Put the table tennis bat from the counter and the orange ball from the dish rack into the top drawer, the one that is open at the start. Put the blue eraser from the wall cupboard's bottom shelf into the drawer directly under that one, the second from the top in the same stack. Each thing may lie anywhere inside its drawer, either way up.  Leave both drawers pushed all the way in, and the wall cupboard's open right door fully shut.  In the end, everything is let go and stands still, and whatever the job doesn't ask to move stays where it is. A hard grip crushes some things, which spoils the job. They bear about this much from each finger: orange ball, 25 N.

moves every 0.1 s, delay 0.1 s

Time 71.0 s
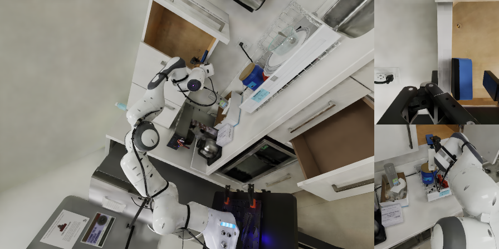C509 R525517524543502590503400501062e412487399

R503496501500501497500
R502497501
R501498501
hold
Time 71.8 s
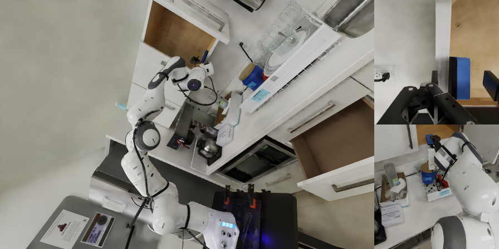C509 R525516524543501590500400501062e412487399

hold
hold
R500500499500500500460
R500500499500500500460
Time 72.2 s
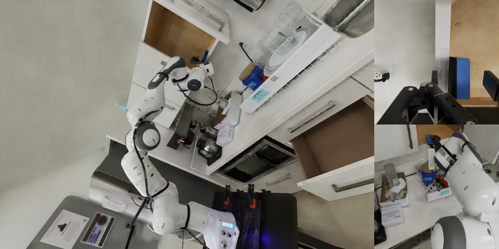C509 R525516524543501590500400501059e412487399

R500500499500500500460
R500500499500500500460
R500500499500500500461
R500500499500500500470
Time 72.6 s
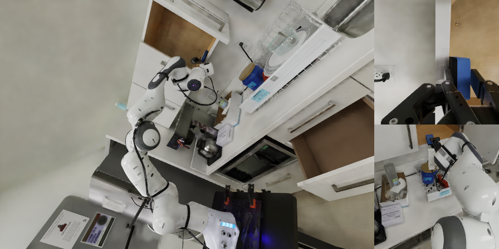C509 R525516524543501590500400501020e412487399

R500500499500500500480
R500500499500500500480
R500500499500500500480
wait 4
R495496492
R491493483
R481490464
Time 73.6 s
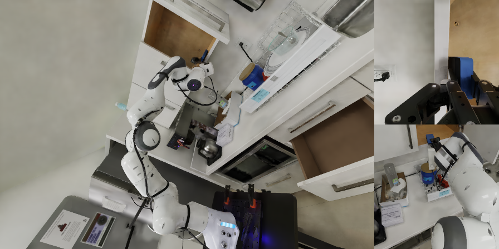C509 R526515524544501590501400500020e412487398

R471489448
R460492433
R453498424497498500490
R450518420493498503490
